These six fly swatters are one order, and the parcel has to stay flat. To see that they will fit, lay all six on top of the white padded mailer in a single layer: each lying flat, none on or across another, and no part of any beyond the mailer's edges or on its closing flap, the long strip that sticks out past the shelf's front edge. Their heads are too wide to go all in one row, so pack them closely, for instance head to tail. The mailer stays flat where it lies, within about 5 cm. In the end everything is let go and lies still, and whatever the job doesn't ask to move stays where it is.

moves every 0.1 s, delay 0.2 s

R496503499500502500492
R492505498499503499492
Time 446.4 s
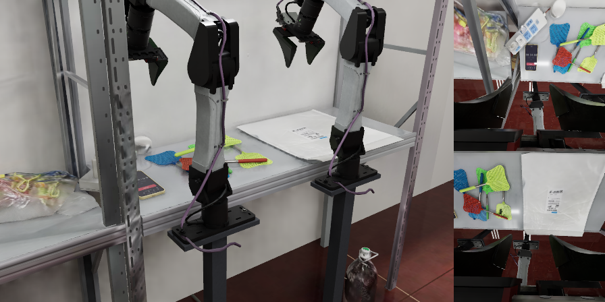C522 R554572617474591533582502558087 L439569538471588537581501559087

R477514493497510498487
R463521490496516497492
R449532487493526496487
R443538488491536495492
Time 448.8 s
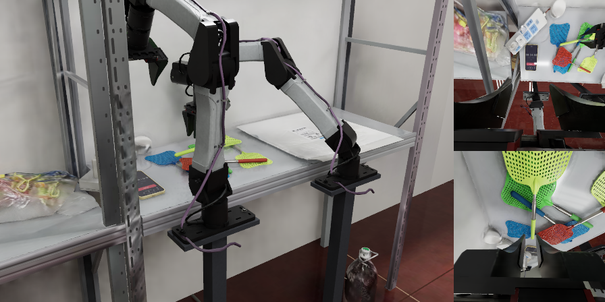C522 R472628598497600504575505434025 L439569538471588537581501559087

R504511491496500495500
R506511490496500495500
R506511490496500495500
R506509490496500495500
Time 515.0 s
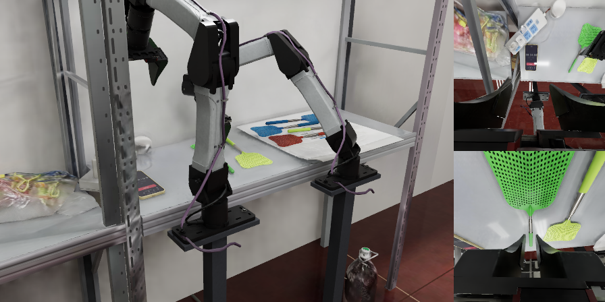C522 R492634591501600501594499534023 L439569538471588537581501559087

R502522497
R499522498
R497514498
R497508498
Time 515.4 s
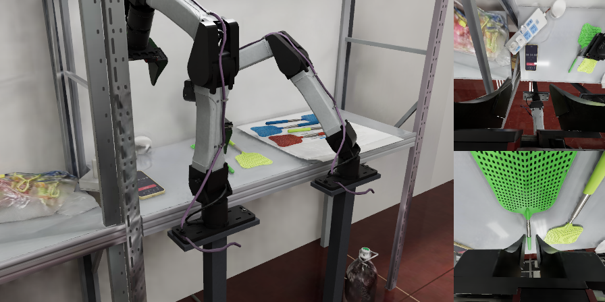C522 R493640591502600501594498534023 L439569538471588537581501559087

R498503498
R499501498
R500501497
R501501497
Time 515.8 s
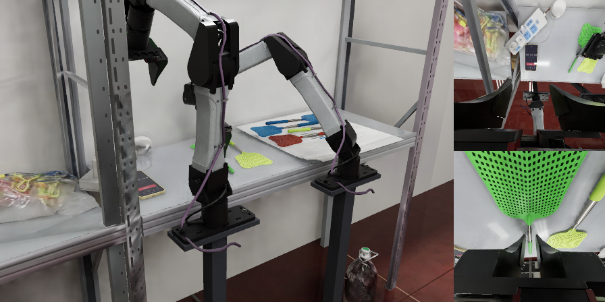C522 R492642591501600501594499534023 L439569538471588537581501559087

R501501497
R501501497
R500501496
R501501496
R501501497
R501501497
R500501497
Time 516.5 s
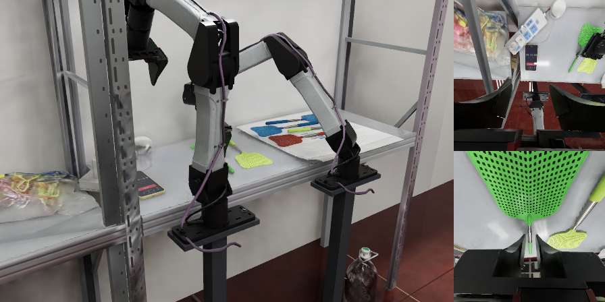C522 R492642591501600501594499535023 L439569538471588537581501559087

R500501496498499500476
R500501497498499500476
R501501497498499500488
R501501497498499500493
R501501497498499500493
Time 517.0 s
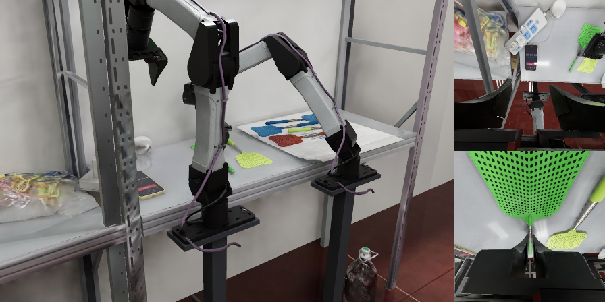C522 R492642591500600501594499535008 L439569538471588537581501559087

R501501496498499500493
R501480496
R501459496
R508444500498501500493
R514436502498503500493
R537444507498511500493
R556447515499518500493
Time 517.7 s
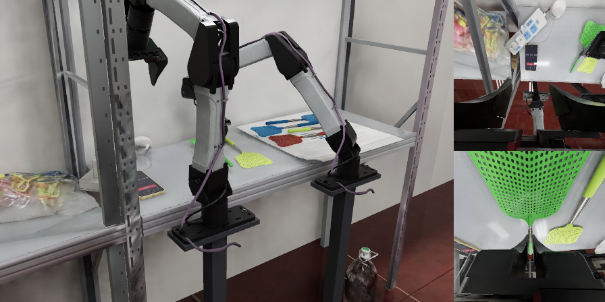C522 R492635592501600501594499535008 L439569538471588537581501559087

R572456522500526502493
R579467525501532502493
R580479525501536502493
R574484528503537503493
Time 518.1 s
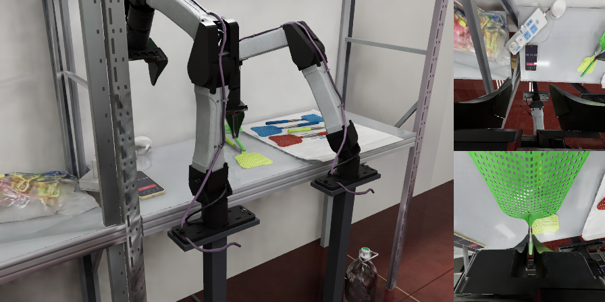C522 R513625599503600499599497513008 L439569538471588537581501559087

R569486531505537504493
R568486533506537504493
R568486532506537504493
R570487532506536503493
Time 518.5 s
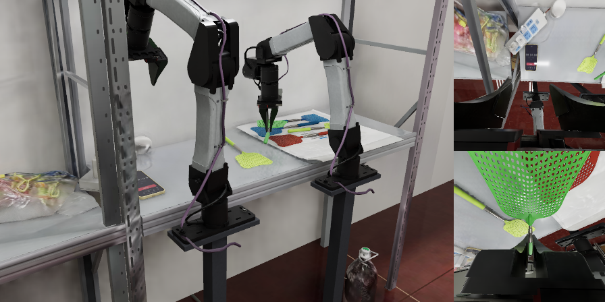C522 R539624608504600496596496472008 L439569538471588537581501559087

R571488531506536502493
R571488531506535501493
R572488531505535500493
R572488531505534499493
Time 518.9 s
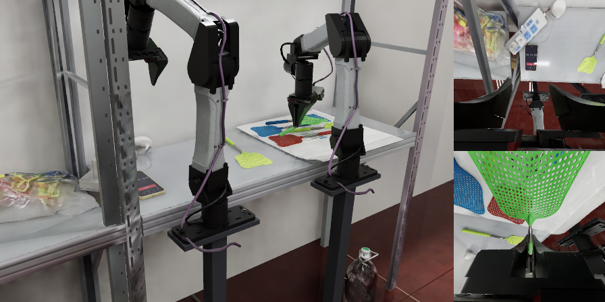C522 R564624619502600497576497435008 L439569538471588537581501559087

R568493532505531499493
R564499532504528498493
R548511525503520498493
R535517521503514498493
